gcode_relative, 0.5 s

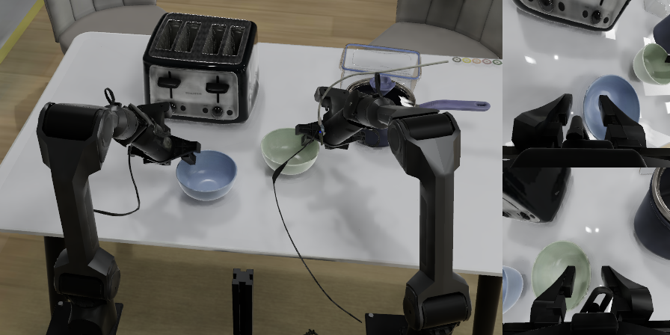R 466 -95 62, 46 36 -81, 24 -93 -28, 41. L 373 204 69, 50 -30 -81, -14 -96 26, 41. Camera -659 -40 1020, 73 6 -68, 9 -100 0

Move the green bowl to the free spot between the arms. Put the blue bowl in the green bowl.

T1 G91 G1 X-0.4 Y0.1 Z-0.5 A0.0 B0.0 C0.0 S40.2
T2 G91 G1 X0.8 Y-0.7 Z-0.2 A-0.2 B0.2 C-0.1 S39.9
